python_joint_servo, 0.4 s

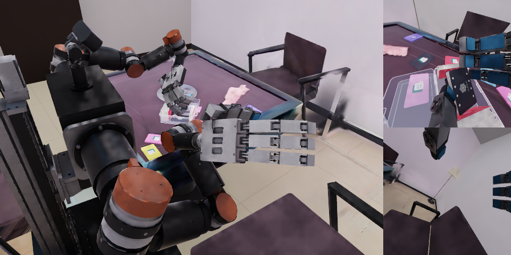R joints 154 -98 31 106 -101 -115 -113, 369 -449 351, 93 1 -36, 0 100 2, 140, tips -102 -34 150, -163 -199 128, -134 -218 126, -105 -236 123. L joints -159 -85 -75 46 74 121 112, 441 176 72, 54 -32 -78, -28 -94 19, 25, tips -99 65 136, -110 132 142, -59 108 117, -31 118 106. Camera -92 -880 768, 40 72 -57, 88 -48 0
right.servo_j([2.695, -1.712, 0.533, 1.844, -1.766, -2.002, -1.976])
right.gripper.move(0.140)
right.move_thumb(-0.102, -0.034, 0.150)
right.move_index(-0.163, -0.199, 0.128)
right.move_middle(-0.134, -0.218, 0.126)
right.move_ring(-0.105, -0.236, 0.123)
left.servo_j([-2.767, -1.488, -1.304, 0.802, 1.297, 2.116, 1.953])
left.gripper.move(0.025)
left.move_thumb(-0.099, 0.065, 0.136)
left.move_index(-0.110, 0.132, 0.142)
left.move_middle(-0.059, 0.108, 0.117)
left.move_ring(-0.031, 0.118, 0.106)

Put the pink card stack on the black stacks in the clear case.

right.move_ring(-0.105, -0.237, 0.123)
left.servo_j([-2.765, -1.488, -1.304, 0.805, 1.298, 2.116, 1.952])
left.gripper.move(0.063)
left.move_thumb(-0.101, 0.059, 0.139)
left.move_index(-0.110, 0.133, 0.142)
left.move_middle(-0.084, 0.150, 0.140)
left.move_ring(-0.052, 0.158, 0.134)
